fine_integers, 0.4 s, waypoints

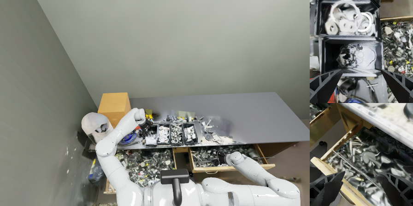R 290 -412 158, 39 31 -87, 62 -78 0, 63. L 494 136 301, -3 -26 -97, -100 9 1, 70. Camera -76 76 1334, 65 -1 -76, -4 -100 -2
29004,-41170,15795,-27253,-9474,-7263,6269,49384,13595,30109,19808,-21634,2487,6951

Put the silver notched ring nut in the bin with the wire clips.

28995,-41180,15774,-27264,-9472,-7283,6288,49600,13796,30861,19867,-21605,2601,7108
